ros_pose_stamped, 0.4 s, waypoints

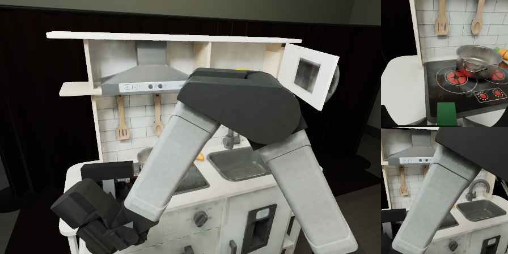R 328 308 22, 96 -20 -22, -20 -98 3, 54. Camera -146 322 424, 86 -34 -39, -35 -94 4
pose: {position: {x: 0.3279, y: 0.3076, z: 0.0223}, orientation: {x: 0.777, y: -0.068, z: 0.621, w: 0.072}}
gripper: {position: 0.0536}

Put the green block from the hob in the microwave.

pose: {position: {x: 0.3279, y: 0.3076, z: 0.0223}, orientation: {x: 0.777, y: -0.071, z: 0.622, w: 0.068}}
gripper: {position: 0.0000}
